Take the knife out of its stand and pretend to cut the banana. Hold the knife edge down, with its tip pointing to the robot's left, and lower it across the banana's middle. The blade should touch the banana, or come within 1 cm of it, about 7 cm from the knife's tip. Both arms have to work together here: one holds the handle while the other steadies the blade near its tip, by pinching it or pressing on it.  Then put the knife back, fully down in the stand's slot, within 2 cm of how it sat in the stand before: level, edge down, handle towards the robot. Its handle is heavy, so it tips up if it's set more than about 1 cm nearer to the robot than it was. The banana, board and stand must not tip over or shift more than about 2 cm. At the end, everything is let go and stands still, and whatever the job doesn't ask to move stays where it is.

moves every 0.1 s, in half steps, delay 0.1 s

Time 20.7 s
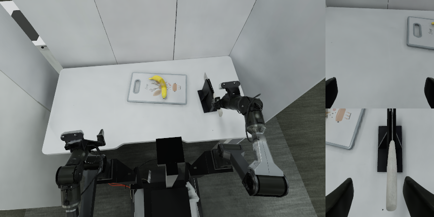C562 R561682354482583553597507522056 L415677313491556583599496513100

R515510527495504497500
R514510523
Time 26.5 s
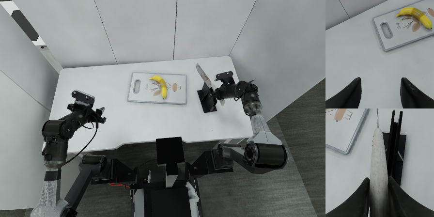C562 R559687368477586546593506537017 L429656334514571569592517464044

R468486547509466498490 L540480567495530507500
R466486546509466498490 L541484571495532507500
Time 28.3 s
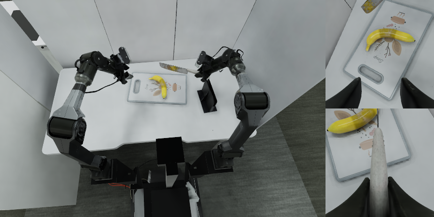C562 R537690400450583524534493594017 L456665383542582540542521412044

R469502531506466501490 L547540548500524498500
R470514527506464501490 L550546547500524498500
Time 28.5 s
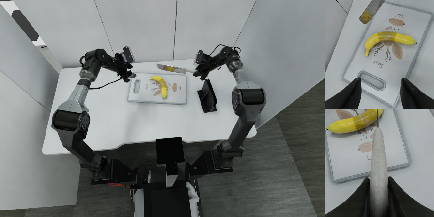C562 R536691402449583521527492596017 L458668387544582537538521410044

R471522525506464501490 L552548547500524498500
R473524521506466501490 L549546542500522498500
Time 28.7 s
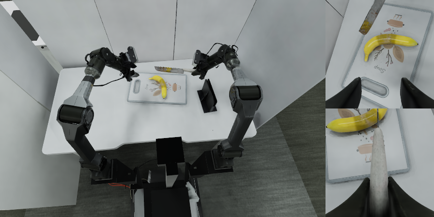C562 R533694405447583517516491598017 L462673392546582533530521407044

R479530514506472501490 L547550540501522496500
R487534505504478503490 L549554538503524496500
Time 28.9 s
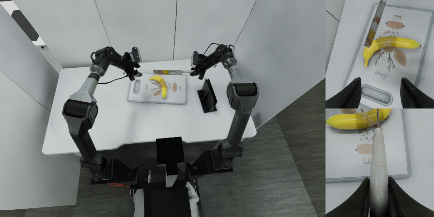C562 R532697407446583514509490599017 L465677395547582531526521406044

R489532502504482503490 L546552534503522496500
R493526503504488503490 L549556532503522496500
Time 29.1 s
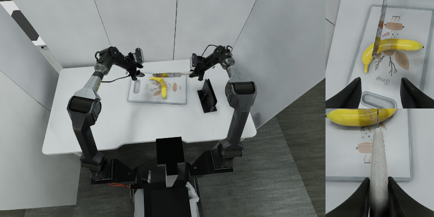C562 R531702407446583509502490599017 L469683398550582527518521404044

R496520501504492503490 L549558532503522496500
R498516500504496503490 L547554530503520496500
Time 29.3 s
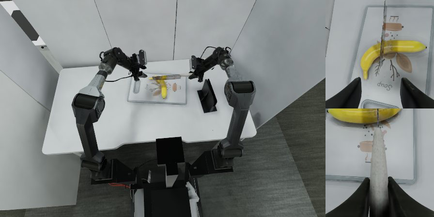C562 R530705407445583507498490599017 L472688401552582524512521403044

R498506500 L549556522497516495500
R498496500 L548554516495514495500
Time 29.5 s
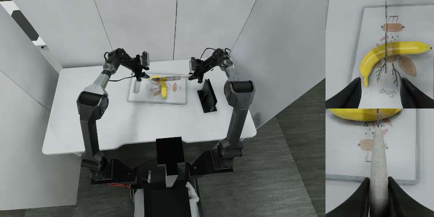C562 R530707407445583507497489599017 L475693403553582522507522403044

R498490502 L545550509491510494500
R498488502 L538542502489508496500
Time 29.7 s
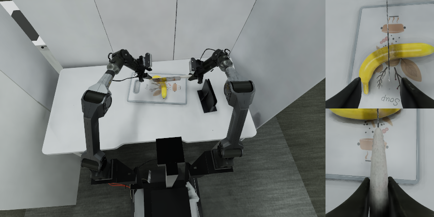C562 R530708407445583508497489599017 L478698405554582520504521402044

R498488502 L533534496489504496500
R498488502 L528528491489504496500
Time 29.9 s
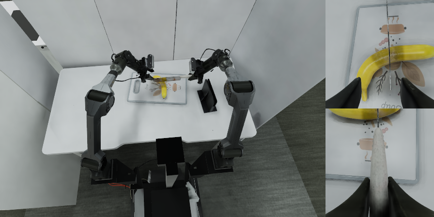C562 R530708407445583508497489599017 L480701406555582518503519402044

R498490502 L524522491489502496500
R500490500 L520516490491500496500
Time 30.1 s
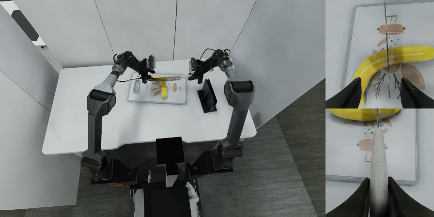C562 R530708407445583508497488599017 L481704406555582515502517401044

R500492500 L518512491491500496500
R500492500 L518512491493500496500
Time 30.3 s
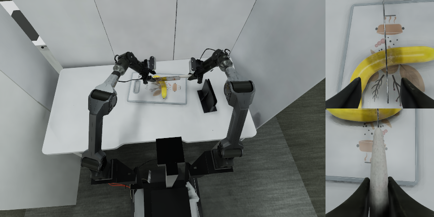C562 R530708407444583508497488599017 L482706406555582514502515401044

R500494500 L520514492493500496500
R500494500 L520514492493500496500
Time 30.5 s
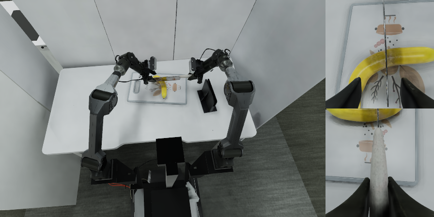C562 R530708407444583508497488599017 L482707406555582513502515401044

R500494500 L518510493493500496500
R498494500 L514504493495500497500
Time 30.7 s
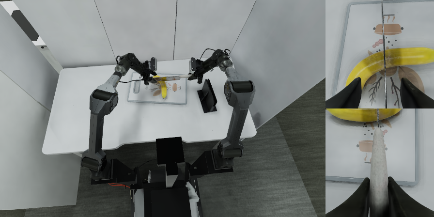C562 R530708407444583508497488599017 L483709406555583512502513401044

R498496500 L512500492
L512498492
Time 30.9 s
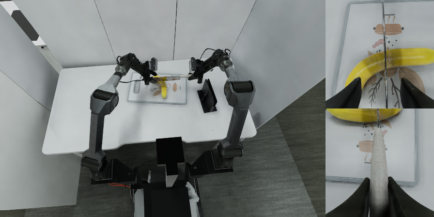C562 R530707407444583508497488599017 L484709406555583512502513401044

L512498492
L510498492
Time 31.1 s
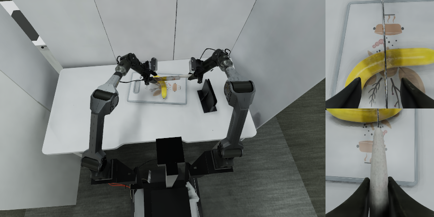C562 R530707407444583508497488599017 L484709406555583512503513401044

L509498494
L505500495
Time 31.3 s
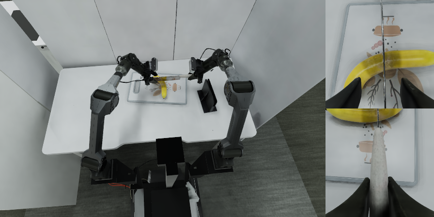C562 R530707407444583508497488599017 L484709406555582511503512401044

L503500496
hold
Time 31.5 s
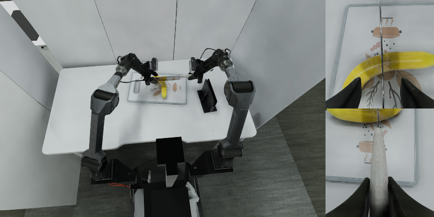C562 R530707407444583508497488599017 L485709405556582511502511401044

hold
hold
L500500498500500500460
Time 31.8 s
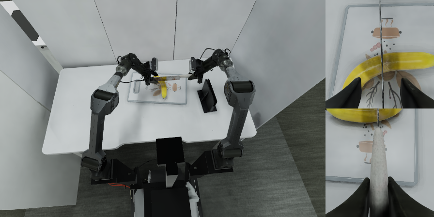C562 R530707407444583508497488599017 L485709405556582511502511401044

L500498498500500500460
R500508502 L498506500500500500472
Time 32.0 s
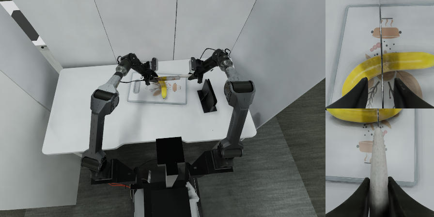C562 R530707407444583508497488599017 L485709405556582510502511401018

R497516504 L495512503500500500492
R497516504 L495512503
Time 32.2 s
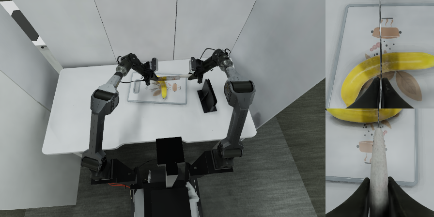C562 R530707407444583508497488599017 L485709405556582510503510401002

R497520505 L495518503
R498526508 L495522505
R498532508 L495528505
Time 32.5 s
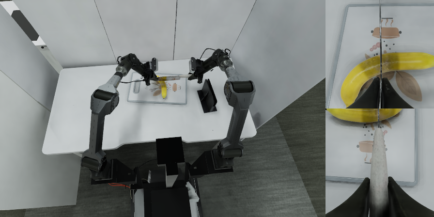C562 R530707407444583508497488599017 L485710405556582510504510401002

R497528505 L495524503
R497528505 L493524503
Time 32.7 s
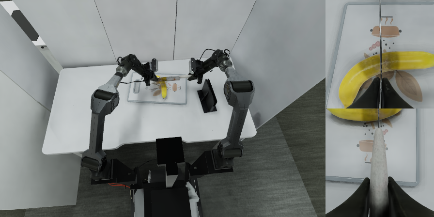C562 R530709407444583508497489599017 L485711405557582510504510401002

R497528504 L493524503
R498526502 L495520503
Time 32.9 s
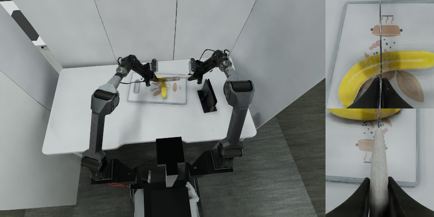C562 R530709407444583508496488599017 L485712405557582510504510401002

R498522502 L495516503
R498518502 L495512503
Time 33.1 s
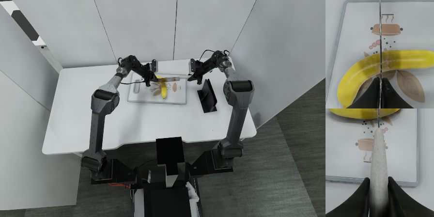C562 R530710407444583508496488599017 L485713405557582510504510401002

R498516502 L495512503
R498516502 L495510503
R498516502 L495510503
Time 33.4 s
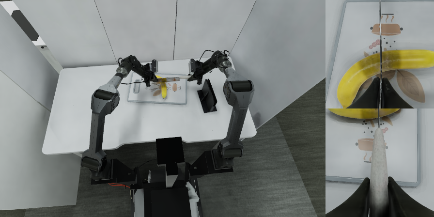C562 R530711407444583508497488599017 L485713406557582510504510401002

R498512502 L496508501
R500508500 L496504501
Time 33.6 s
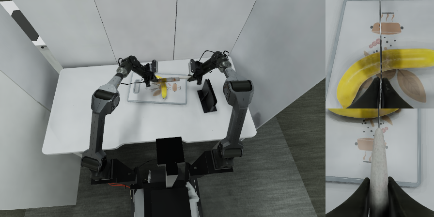C562 R529712407444583508497488599017 L485714406556582510504510401002

R500504500
hold
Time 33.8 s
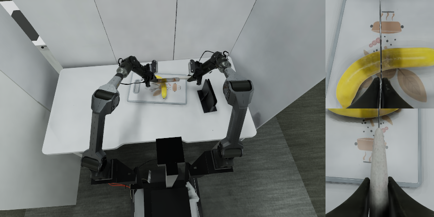C562 R529712408444582508497488599017 L485714406556582510504510401002

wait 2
R502494500 L500492500500502500535
R502486500 L500484500500502500535
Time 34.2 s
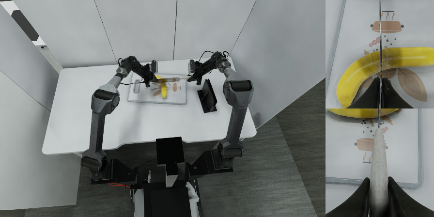C562 R529712408444582508497488599017 L484714406556582510503510401007

R502472500 L484460501502500500524
R502460502 L467438502504496501505
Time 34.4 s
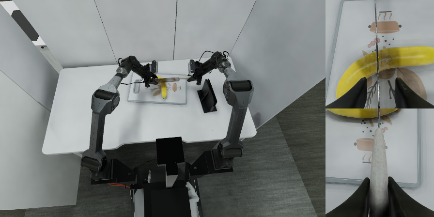C562 R529712408444582509497488599017 L484714405557582509500511401033

R505442495500502500490 L445414501512494500500
R509426487500504500490 L426398504518492500500
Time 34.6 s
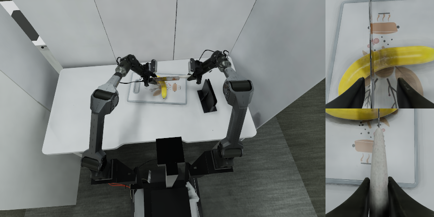C562 R529710408444582509498488599017 L483710405557582510500512401035

R515424478498512500490 L431404490514486501500
R520430473498518500490 L441412480510480500500
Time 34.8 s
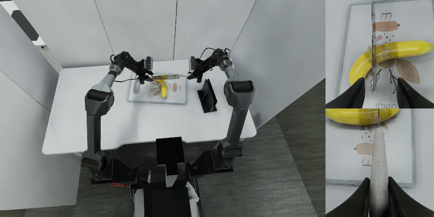C562 R529705408443582510500488599017 L477702404556581514500517401036

R522442470496522499490 L453420472504474501500
R530456463494526499490 L457420471502470500500
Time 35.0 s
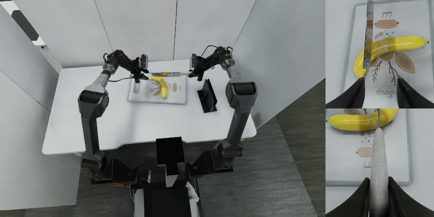C562 R529700407444582512503488599017 L473697403556581517502519402036

R534462462495532497490 L457420469500468500500
R536464464496534497490 L455422469500466500500
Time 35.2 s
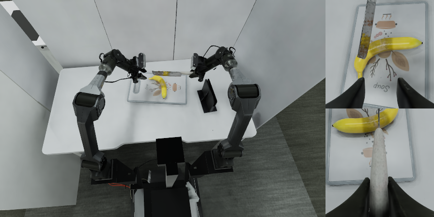C562 R531696402444582514511491599017 L469690398554582520508519402036

R537466467498536498490 L456422467500466500500
R539468467498536500490 L456424465500464500500
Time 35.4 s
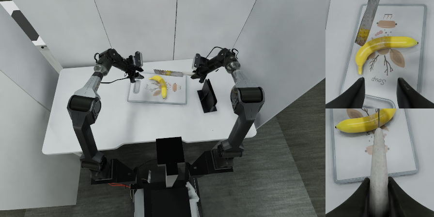C562 R533694399446582517520492598017 L466684395552582524514519403036

R539470467498536500490 L455426462500464500500
R539474467498536498490 L453430458500464498500
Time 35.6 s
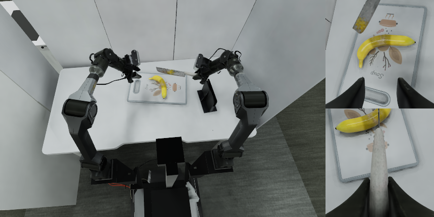C562 R536692396447582521529493596017 L463679392550582528521520404036

R538476465498536498490 L453434452500464498500
R538478465498534498490 L455438450499464496500
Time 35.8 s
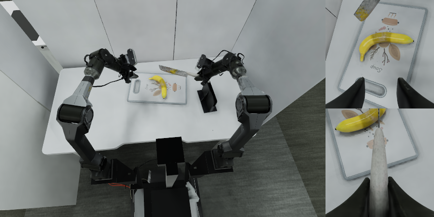C562 R538690393450583525538495592017 L460673388547582532528520406036

R542480462498538500490 L455442448501464496500
R545480458498542500490 L454444444501464496500
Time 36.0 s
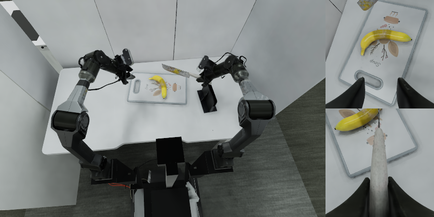C562 R540688390452583529546496589017 L457669384545582535536520409036

R537484469498534498490 L464458458501470496500
R540486465498538498490 L469464463501472496500
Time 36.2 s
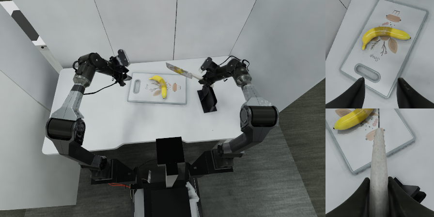C562 R543687386455583533555497583017 L454665379542582539542520412036

R545486460498544498490 L471466464499474496500
R551488451498550500490 L476474475499480496500
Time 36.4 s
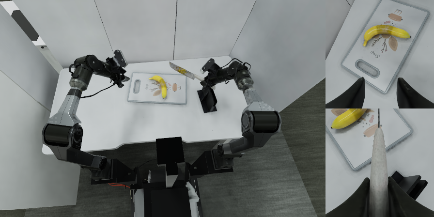C562 R545687383458584536563498578017 L452663376540582541547520414036

R553488449498552498490 L484482487498484498500
R553492449498552498490 L491490496498490498500
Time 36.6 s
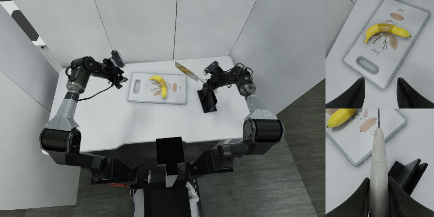C562 R549686379463584539573499569017 L450661374539581543550520416036

R553492449496552497490 L492494498498490498500
R553494449498552500490 L494492499500492498500
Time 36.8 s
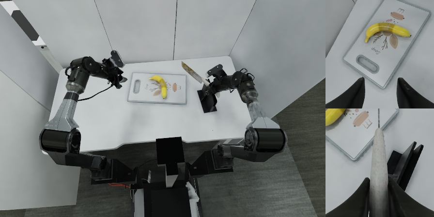C562 R552686374469585543581500558017 L450661374539582543550520416036

R550492453498550498490 L494492499500492498500
R539494469500536498490 L496492501500494498500
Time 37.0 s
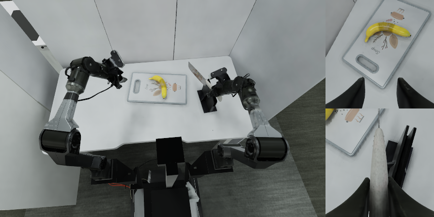C562 R556686370475586545589502546017 L450660374539582543551520417036

R534494474500530498490 L498496502
R529496475501526496490 L498496502
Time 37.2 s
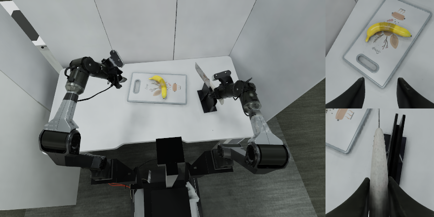C562 R559685367480586546593502536017 L449660374538582544553519417036

R527496477501524496490
R527498479501522496490
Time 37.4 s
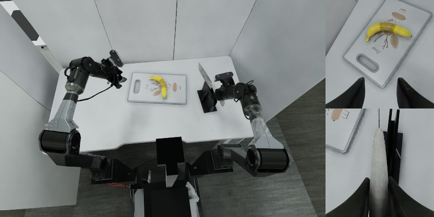C562 R560685365483586547596502530017 L449660374538581544553519418036

R522500480500518498490
R520500482500514498490
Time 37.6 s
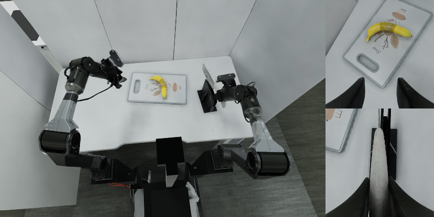C562 R562686363486587548597502524017 L449660374538581544553519418036

R515500487501510496490
R512504490501506496490
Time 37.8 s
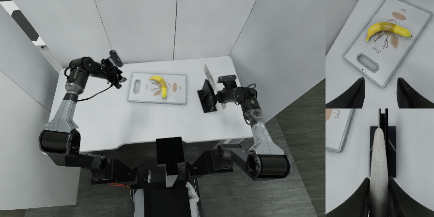C562 R563686362487587548598503521017 L449660374538581544553519418036

R511508494501504496490
R511510498
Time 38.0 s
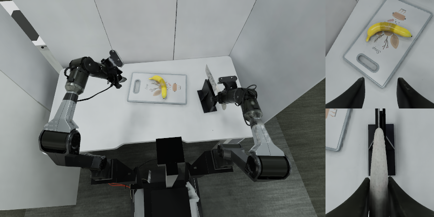C562 R563687361488587548598503519017 L449660374538581544553519418036

R510506502
R507498504505502495490
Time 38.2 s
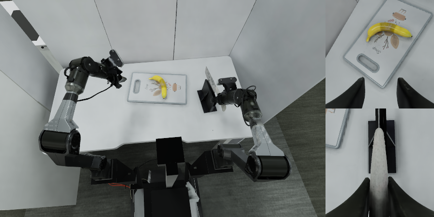C562 R563688360488588547598503519017 L449660374538581544553519418036

R509494506505502495490
R509492506505502497490
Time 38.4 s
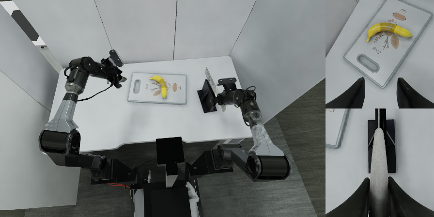C562 R563689360488588547598503519017 L449660374538581544553519418036

R509492506505502497490
R507492505505500495490
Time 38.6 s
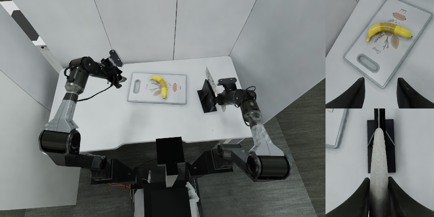C562 R564689360489588547598503518017 L449660374538581544553519418036

R505494505
R505494503
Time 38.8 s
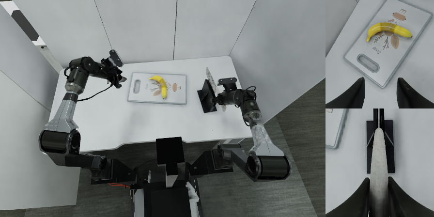C562 R564689360490587547598502518017 L449660374538581544553519418036

R504496503
hold
